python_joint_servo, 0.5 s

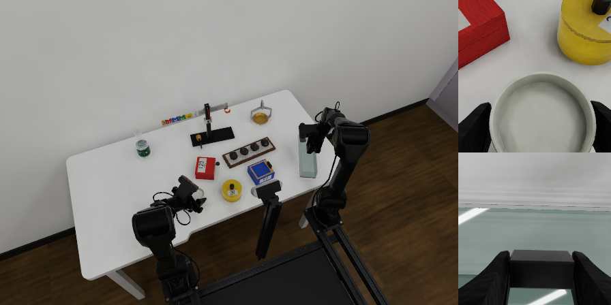R joints -25 97 -56 12 52 -96, 275 -407 91, 8 14 -99, 87 -49 0, 36. L joints -6 88 -23 82 -39 -36, 251 133 96, 35 -68 -65, -89 -45 -1, 59. Camera -316 243 1181, 53 -23 -81, -40 -92 0
right.servo_j([-0.441, 1.687, -0.974, 0.206, 0.912, -1.671])
right.gripper.move(0.036)
left.servo_j([-0.101, 1.539, -0.405, 1.429, -0.679, -0.635])
left.gripper.move(0.059)

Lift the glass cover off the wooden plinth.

right.servo_j([-0.471, 1.723, -0.927, 0.270, 0.855, -1.794])
right.gripper.move(0.025)
left.gripper.move(0.058)
